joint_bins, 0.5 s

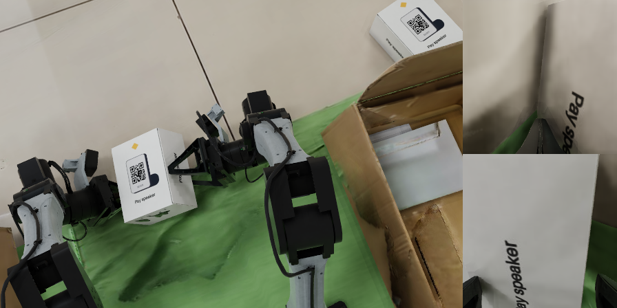R joints -16 120 72 -51 -76 -7, 374 -96 85, 23 94 -24, -10 -23 -97, 82. L joints -1 133 88 -49 59 4, 403 6 16, -5 -85 -52, -3 -52 86, 0. Camera 37 -24 1262, 27 -14 -95, -46 -89 0

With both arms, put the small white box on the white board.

138 116 117 164 151 168 255 126 127 125 133 128 124 0
